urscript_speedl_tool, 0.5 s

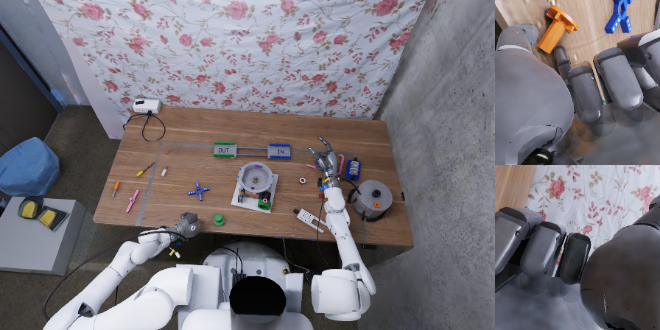R 324 1062 736, -80 -8 60, -55 -31 -78, 94, tips -72 -111 227, -73 -228 226, -21 -142 134, -1 -145 130, 17 -145 120. L -243 1253 428, -38 68 63, 85 0 52, 27, tips -75 150 215, -76 187 216, -35 150 115, -15 151 116, 7 157 113. Camera 1264, 2 86 51, 100 -2 0

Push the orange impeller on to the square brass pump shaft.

speedl(in_tool([0.000, 0.000, 0.000, 0.00, 0.00, 0.00]), a=5) # right
rq_move(0) # right
set_thumb([0.000, 0.000, 0.000]) # right
set_index([0.000, 0.000, 0.000]) # right
set_middle([0.000, 0.000, 0.000]) # right
set_ring([0.000, 0.000, 0.000]) # right
set_little([0.000, 0.000, 0.000]) # right
speedl(in_tool([0.003, 0.000, -0.001, 0.00, 0.01, -0.01]), a=5) # left
rq_move(255) # left
set_thumb([0.007, 0.013, -0.005]) # left
set_index([0.007, -0.016, -0.003]) # left
set_middle([0.000, 0.000, 0.000]) # left
set_ring([0.000, 0.000, 0.000]) # left
set_little([0.000, 0.000, 0.000]) # left
